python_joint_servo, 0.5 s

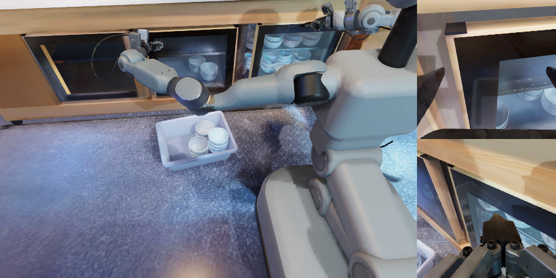R joints -132 -39 98 116 106 -12 19, 574 6 624, 68 61 -41, 67 -74 0, 0. L joints 25 -20 -12 -36 -54 5 55, 623 728 564, 96 -18 -22, -19 -98 0, 100. Camera -556 560 1198, 63 -6 -77, -10 -100 0
right.servo_j([-2.304, -0.675, 1.718, 2.019, 1.845, -0.213, 0.328])
right.gripper.move(0.000)
left.servo_j([0.437, -0.355, -0.202, -0.621, -0.941, 0.081, 0.957])
left.gripper.move(0.100)

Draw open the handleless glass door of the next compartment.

left.servo_j([0.258, -0.430, -0.135, -0.516, -0.839, 0.075, 0.987])
left.gripper.move(0.101)
